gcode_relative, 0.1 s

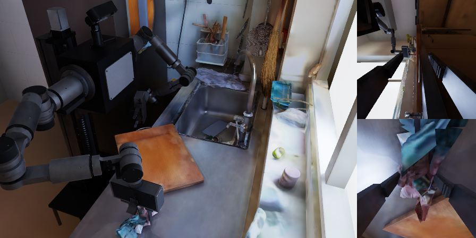R 384 -436 23, 1 7 -100, -100 4 -1, 56. L 101 58 20, 25 -97 -1, -1 1 -100, 49. Camera 701 -946 822, -28 78 -56, 94 34 0

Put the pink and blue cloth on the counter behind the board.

T1 G91 G1 X25.5 Y26.4 Z27.1 A-0.3 B-2.4 C1.2 S17.0
T2 G91 G1 X0.0 Y0.0 Z0.0 A0.0 B0.0 C0.0 S50.3
